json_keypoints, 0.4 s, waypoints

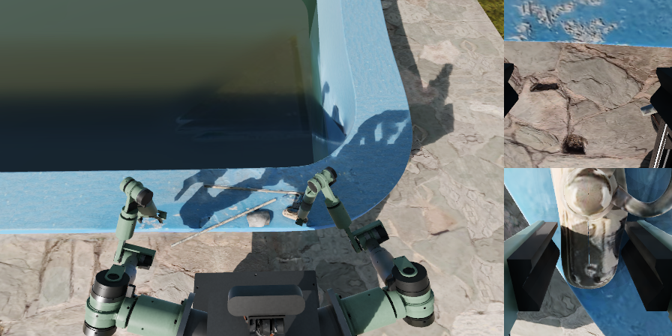R 427 -222 28, 0 0 -100, 91 -41 0, 39. L 399 450 100, -3 2 -100, -2 -100 -2, 75. Camera -86 40 1388, 50 -3 -87, -3 -100 1
{"right": {"points": [427.1, -221.8, 148.2, 400.3, -209.6, 28.2, 454.1, -233.9, 28.2]}, "left": {"points": [402.9, 447.6, 220.3, 397.7, 401.9, 99.7, 399.9, 497.2, 101.1]}}

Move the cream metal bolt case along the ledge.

{"right": {"points": [424.1, -223.8, 142.0, 399.3, -212.4, 21.9, 449.4, -234.9, 22.0]}, "left": {"points": [403.4, 447.4, 220.5, 397.9, 401.7, 99.9, 400.2, 497.1, 101.3]}}
